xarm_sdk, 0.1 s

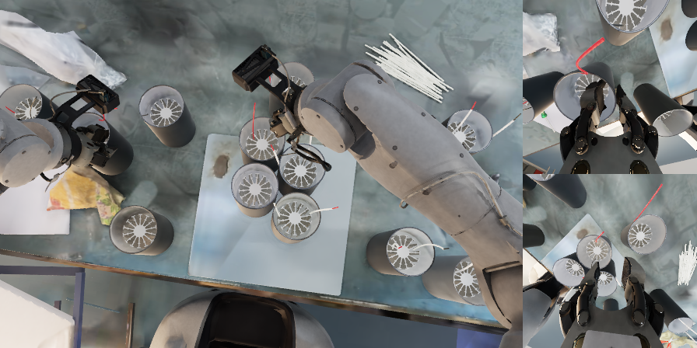R 503 11 224, 24 34 -91, 82 -58 0, 40. L 404 339 160, 29 -16 -94, -46 -89 1, 16. Camera 239 7 928, 21 3 -98, 16 -99 0
right.set_servo_cartesian([503.0, 10.5, 223.6, -180.0, -24.7, 54.7])
right.set_gripper_position(282)
left.set_servo_cartesian([404.4, 339.0, 160.4, 179.6, -19.2, -27.2])
left.set_gripper_position(115)

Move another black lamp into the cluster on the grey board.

right.set_servo_cartesian([552.1, 25.5, 203.3, -180.1, -25.4, 46.9])
right.set_gripper_position(284)
left.set_servo_cartesian([408.2, 338.8, 166.1, 179.9, -19.9, -27.4])
left.set_gripper_position(0)
